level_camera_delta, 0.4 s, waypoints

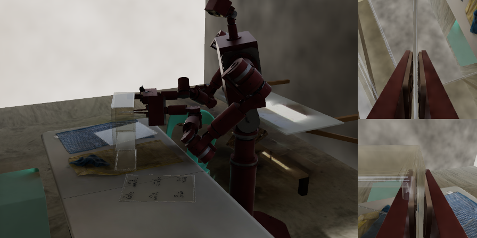R -253 647 2106, -100 1 -8, -8 0 100, 3. L -203 671 1941, -97 11 20, 3 94 -34, 2. Base. Head 22 60. Camera 951, 0 34 94, 100 0 0

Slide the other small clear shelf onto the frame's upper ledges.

R500500500500500500497 L479505497506500501498 B500500500 E500500
